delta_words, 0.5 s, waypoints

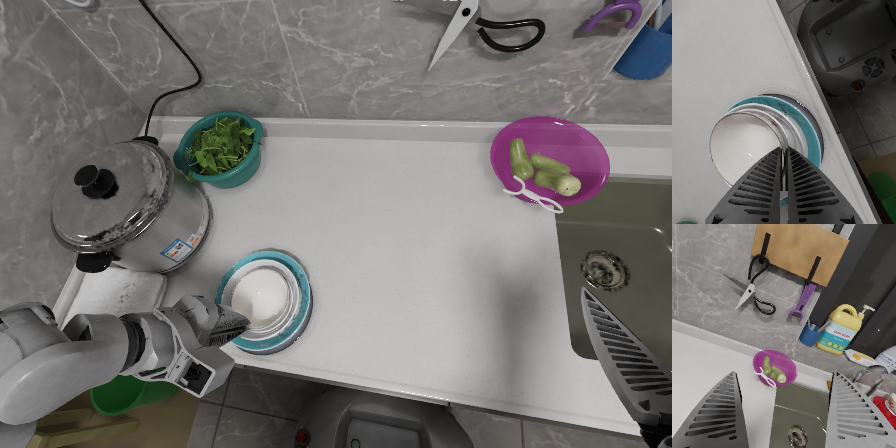R 256 325 58, 22 37 90, 93 -35 -8, 118. L -265 590 83, 14 97 22, -54 26 -80, 5. Camera 694, -13 90 42, 99 15 0

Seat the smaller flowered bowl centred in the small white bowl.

L left 4 away 6 tipaway 1 tipleft 1 open 14
